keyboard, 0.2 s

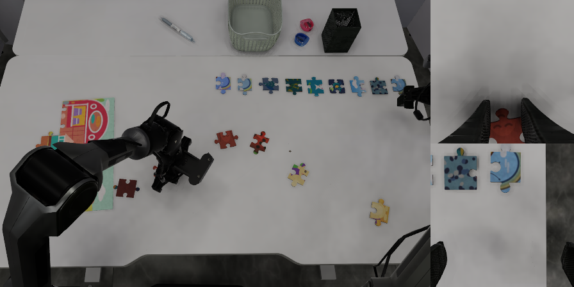R 543 783 492, 0 93 37, 100 0 0, 99. L -82 850 311, 5 100 -3, -48 0 -88, 24. Camera 863, 2 91 42, 100 -2 0

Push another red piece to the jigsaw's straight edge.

L> a12 f1 w6 q3
